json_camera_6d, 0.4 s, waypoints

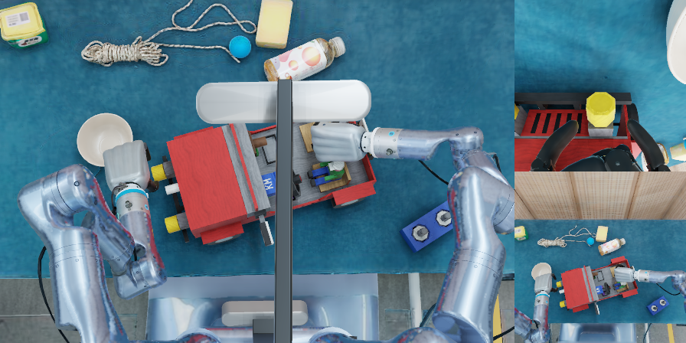R 158 -77 1331, 16 3 99, -96 22 15, 6, tips -26 101 103, -49 107 128, -53 87 95, -55 85 65, -70 83 53. L -215 0 1296, 51 7 86, -28 -93 24, 47, tips 24 96 122, 45 130 140, 38 76 82, 48 75 63, 62 70 51. Camera 1346, 0 -25 -97
{"right": {"position": [0.158, -0.077, 1.331], "rotation": [0.214, 0.975, -0.066, -0.963, 0.221, 0.151], "gripper": 0.006, "thumb": [-0.026, 0.101, 0.103], "index": [-0.049, 0.107, 0.128], "middle": [-0.053, 0.087, 0.095], "ring": [-0.055, 0.085, 0.065], "little": [-0.070, 0.083, 0.053]}, "left": {"position": [-0.215, 0.000, 1.296], "rotation": [-0.815, 0.363, 0.452, -0.281, -0.929, 0.240], "gripper": 0.047, "thumb": [0.024, 0.096, 0.122], "index": [0.045, 0.130, 0.140], "middle": [0.038, 0.076, 0.082], "ring": [0.048, 0.075, 0.063], "little": [0.062, 0.070, 0.051]}}

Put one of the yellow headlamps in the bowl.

{"right": {"position": [0.158, -0.077, 1.331], "rotation": [0.215, 0.974, -0.065, -0.963, 0.222, 0.151], "gripper": 0.000, "thumb": [-0.026, 0.101, 0.103], "index": [-0.048, 0.107, 0.128], "middle": [-0.053, 0.087, 0.095], "ring": [-0.055, 0.085, 0.065], "little": [-0.070, 0.083, 0.053]}, "left": {"position": [-0.207, 0.004, 1.320], "rotation": [-0.809, 0.368, 0.458, -0.292, -0.929, 0.229], "gripper": 0.053, "thumb": [0.024, 0.096, 0.122], "index": [0.045, 0.130, 0.140], "middle": [0.038, 0.076, 0.082], "ring": [0.048, 0.075, 0.063], "little": [0.062, 0.070, 0.051]}}
